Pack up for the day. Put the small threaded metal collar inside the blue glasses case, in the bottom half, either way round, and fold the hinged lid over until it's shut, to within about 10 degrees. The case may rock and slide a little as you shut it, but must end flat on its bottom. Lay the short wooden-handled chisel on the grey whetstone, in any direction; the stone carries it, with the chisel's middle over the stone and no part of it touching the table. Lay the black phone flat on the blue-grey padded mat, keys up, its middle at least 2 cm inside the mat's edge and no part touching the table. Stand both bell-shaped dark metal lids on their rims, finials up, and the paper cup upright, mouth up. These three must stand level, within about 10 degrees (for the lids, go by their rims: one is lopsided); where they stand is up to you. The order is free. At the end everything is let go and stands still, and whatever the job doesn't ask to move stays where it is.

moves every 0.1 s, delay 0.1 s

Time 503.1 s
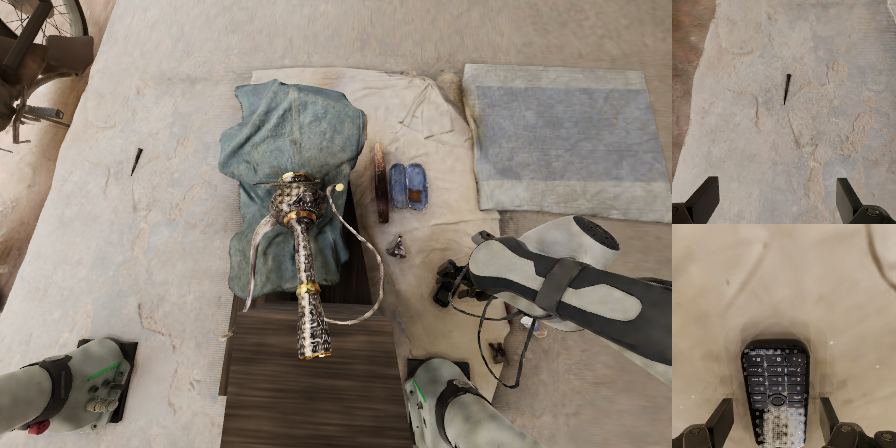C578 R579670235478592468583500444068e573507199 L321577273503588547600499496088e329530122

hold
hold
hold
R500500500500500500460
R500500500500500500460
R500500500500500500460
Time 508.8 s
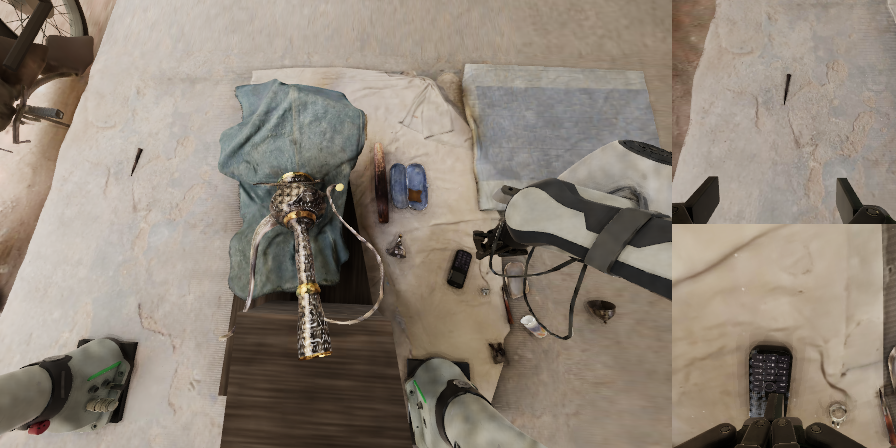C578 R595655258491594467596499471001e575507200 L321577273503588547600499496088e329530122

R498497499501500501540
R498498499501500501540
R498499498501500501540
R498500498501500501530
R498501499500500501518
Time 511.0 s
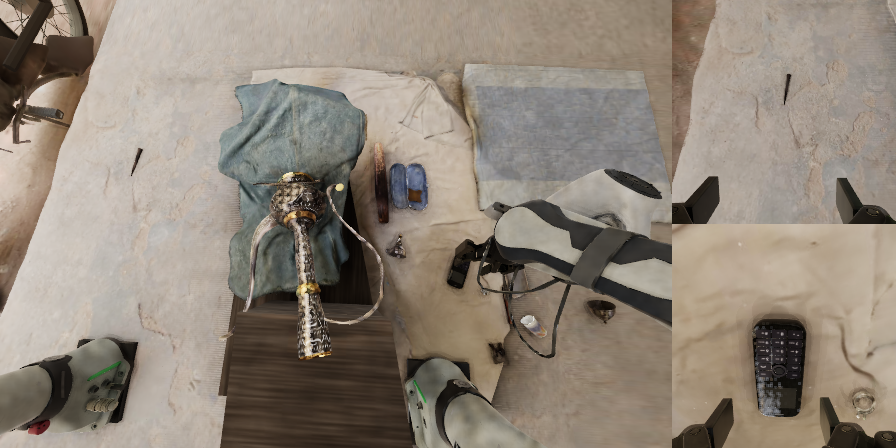C578 R590661250485593467593503465068e575507199 L321577273503588547600499496088e329530122

R498520498498502499500
R498518499498502499500
R497516500
R497515501
R497513501
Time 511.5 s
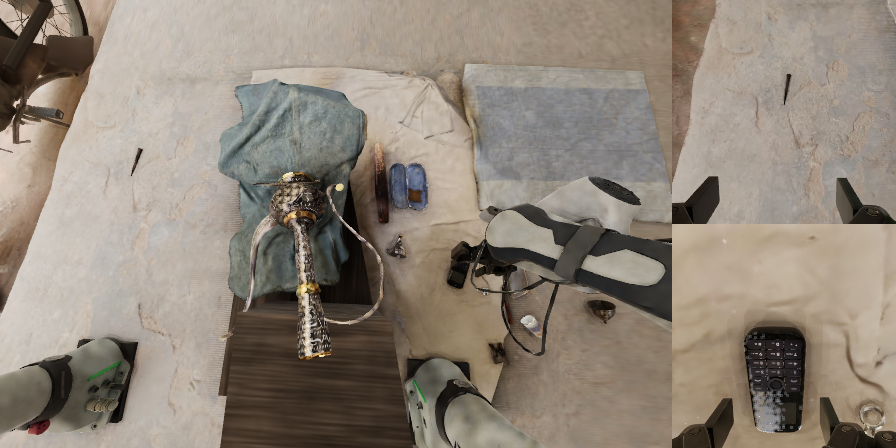C578 R589667249484593466593502463068e575509203 L321577273503588547600499496088e329530122

R497511501
R497508501
R498507502
R498506502
R498505502
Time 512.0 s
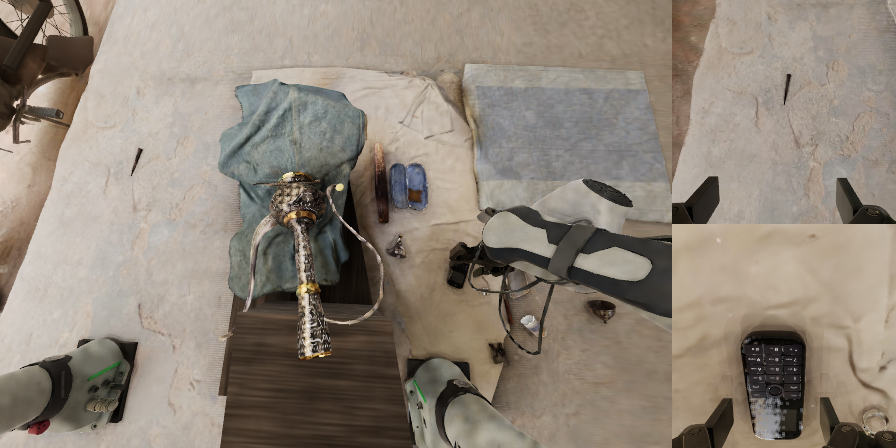C578 R589668248484593466593502463068e575510205 L321577273503588547600499496088e329530122

R498505502
R497505502
R498504502
R499503502
R501501502
R501499502
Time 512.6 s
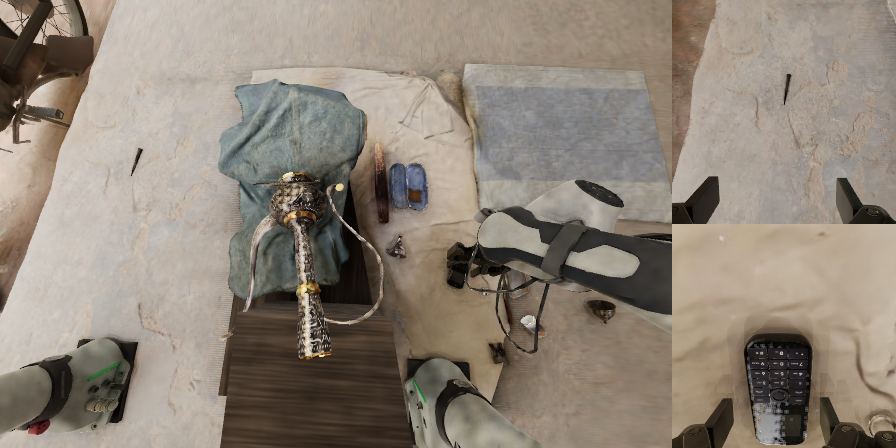C578 R588670248485592465593501463068e575510207 L321577273503588547600499496088e329530122

R501499502
R501498500
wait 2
R500499498
R500499498
R500499498
R500499498
R500499498499500500460
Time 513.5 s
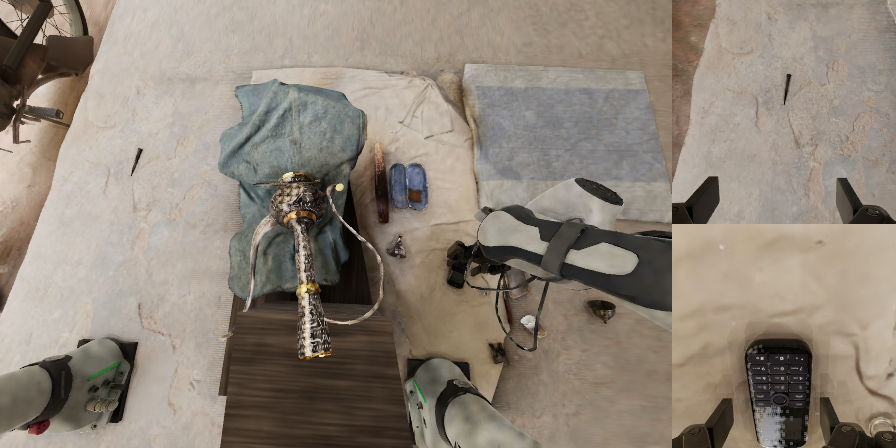C578 R589670249485593465592501462068e576511207 L321577273503588547600499496088e329530122

R500499498499500500460
R500499499500500500460
R501499499500500500460
R501499499500500500460
R501499500500500500460
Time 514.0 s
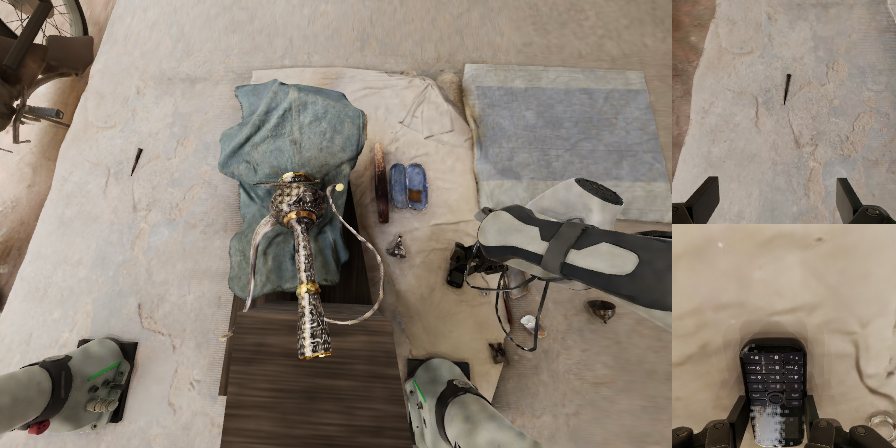C578 R589670249485592465592501462045e576511207 L321577273503588547600499496088e329530122

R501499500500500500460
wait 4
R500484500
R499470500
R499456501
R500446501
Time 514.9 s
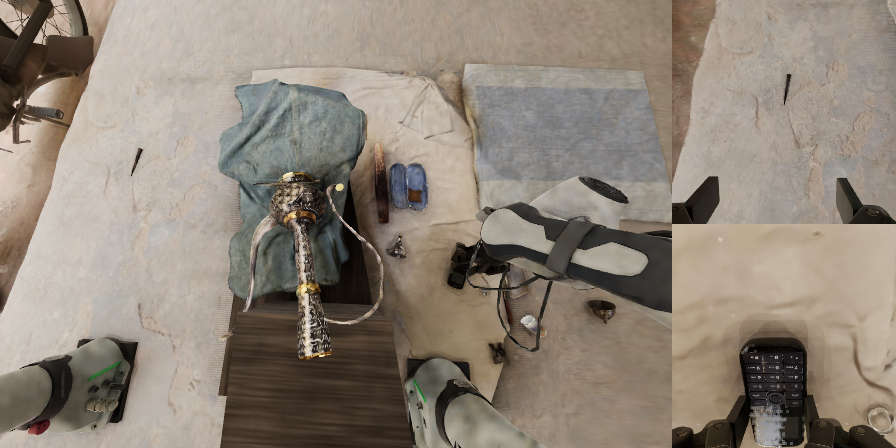C578 R588667249483592464592501461045e575510205 L321577273503588547600499496088e329530122

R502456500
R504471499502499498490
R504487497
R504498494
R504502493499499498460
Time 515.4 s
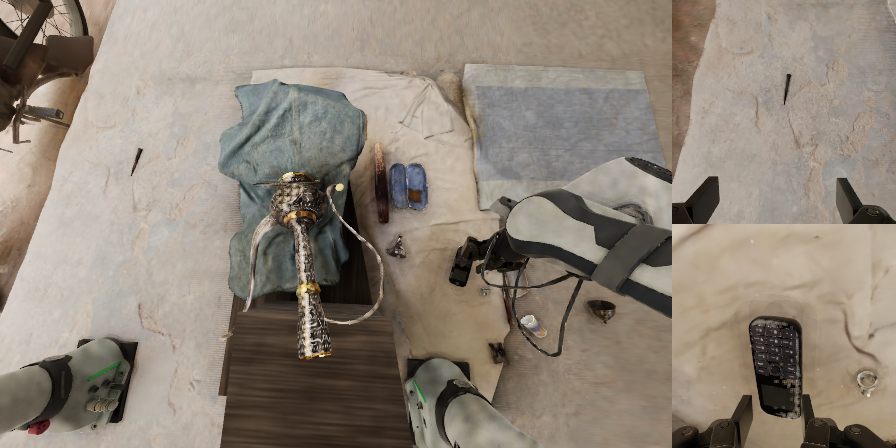C578 R588654251482592466592503460036e574506194 L321577273503588547600499496088e329530122

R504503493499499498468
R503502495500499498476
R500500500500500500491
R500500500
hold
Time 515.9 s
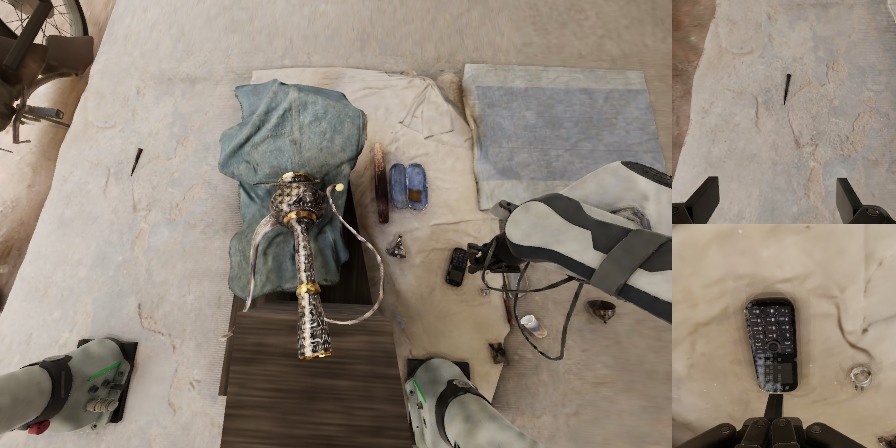C578 R589655248483592464592501461000e574505194 L321577273503588547600499496088e329530122

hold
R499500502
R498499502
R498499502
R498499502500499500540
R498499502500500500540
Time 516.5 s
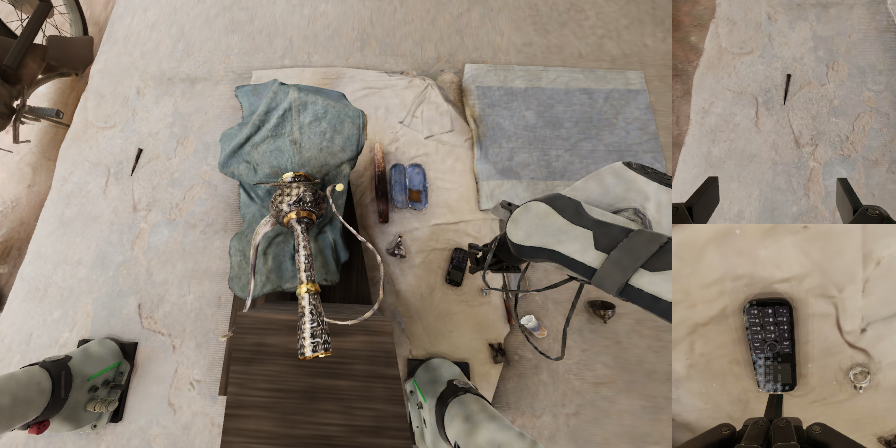C578 R589655248483592464592501461001e574505194 L321577273503588547600499496088e329530122

R499499502500500500540
R500499502500500500540
R500499501500500500540
R500500501500500500530
R500499501500500500518
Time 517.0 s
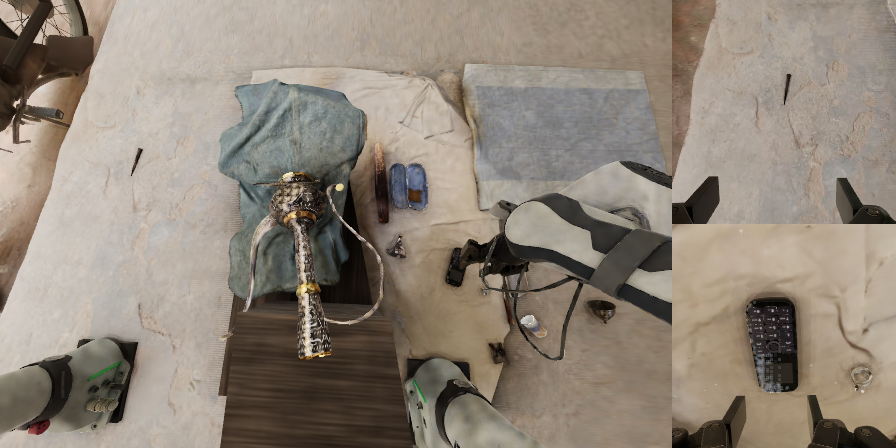C578 R588655248484592464592501461056e574505194 L321577273503588547600499496088e329530122

R500500501500500500506
hold
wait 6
R498509501506499498500
R495518501511498495500
R494528500516498493500
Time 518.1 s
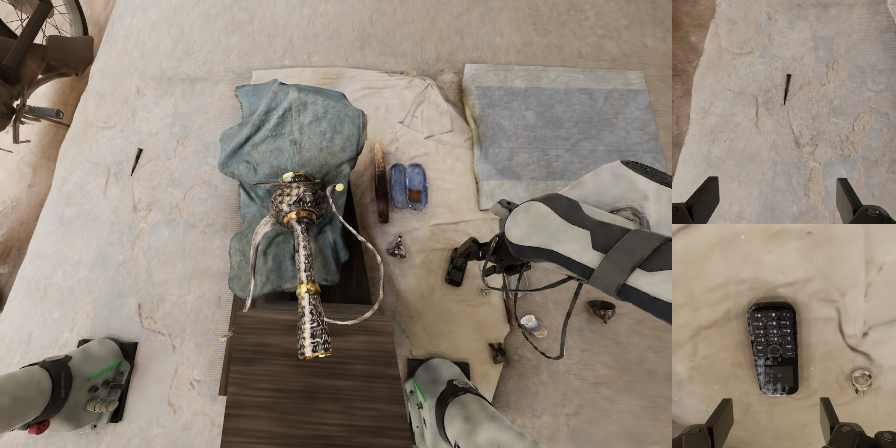C578 R589656250485593467592501461068e573505194 L321577273503588547600499496088e329530122

R492530495516497493500
R493523491513498494500
R494518492509499496500
R497514495506499497500
R498513497504499498500
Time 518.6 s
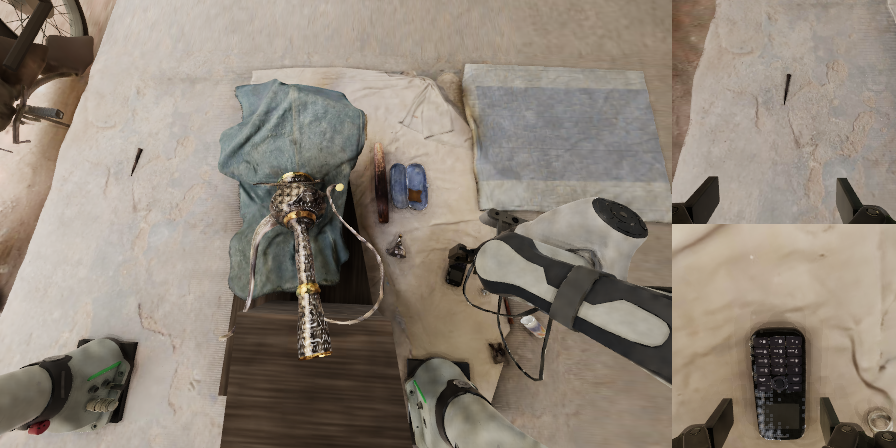C578 R588665251492598482593501464068e573506194 L321577273503588547600499496088e329530122

R498513498
R498515497502499499500
R498517497
R498519497501499499500
R497519496
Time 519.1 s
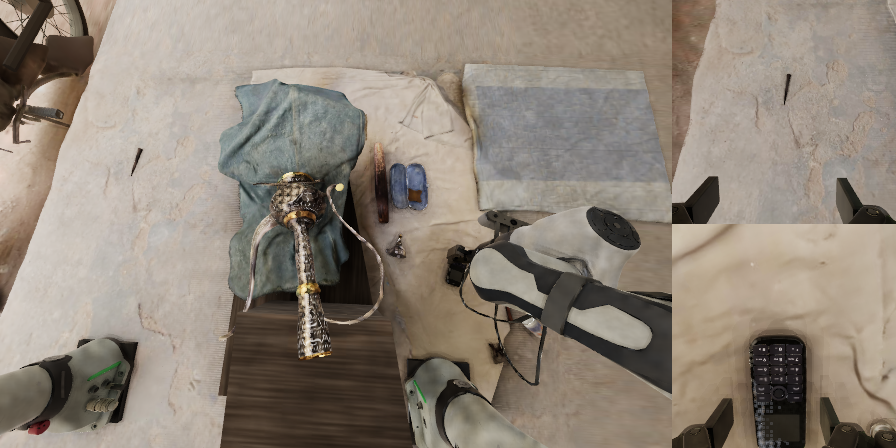C578 R588667252494599487593500464068e573506195 L321577273503588547600499496088e329530122

R497516496
R497513495
R497510496
R497508497
R497507497
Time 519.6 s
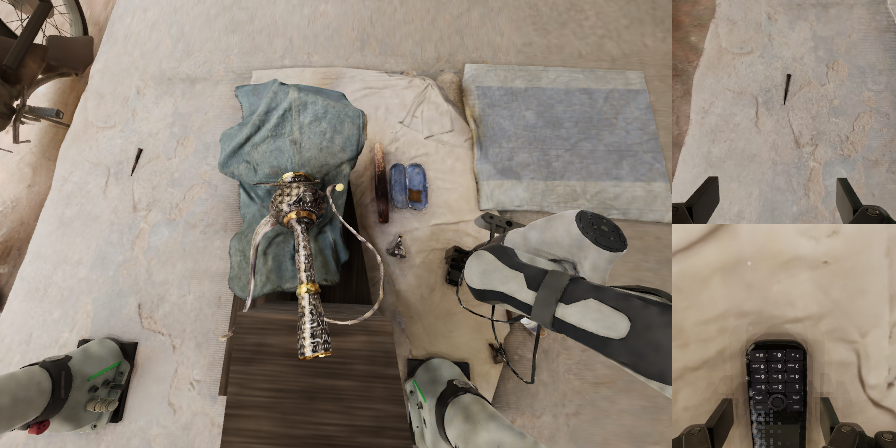C578 R588670252495599487594500465068e573507199 L321577273503588547600499496088e329530122

R498505497
R499503498
hold
hold
R501499500
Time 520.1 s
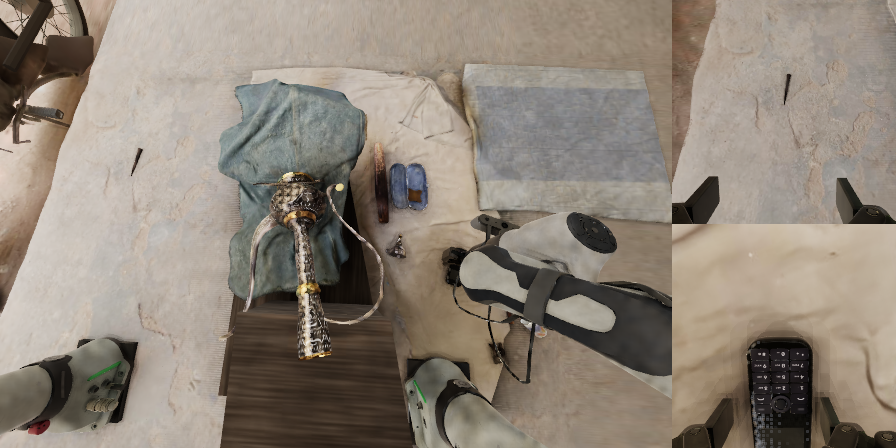C578 R587672251495599486594500465068e573508201 L321577273503588547600499496088e329530122

R501499500
hold
hold
hold
hold
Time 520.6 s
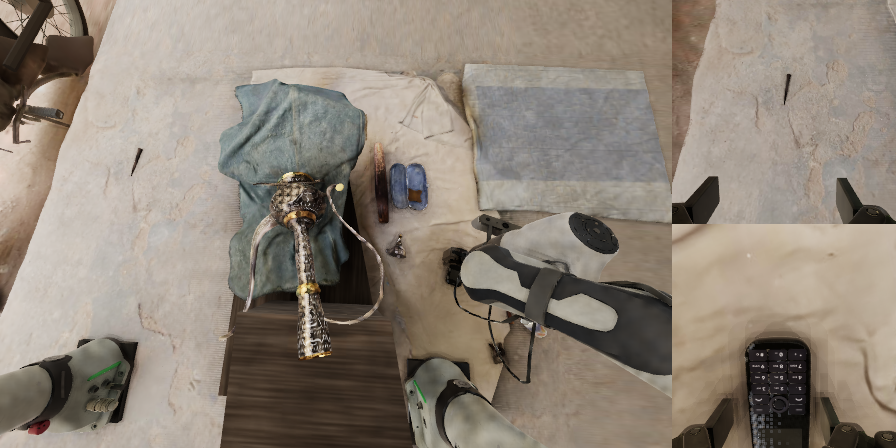C578 R588672251495599487594500465068e573508201 L321577273503588547600499496088e329530122

hold
R500500500501500500490
R500501500501500500490
R500501499500500500491
hold
hold
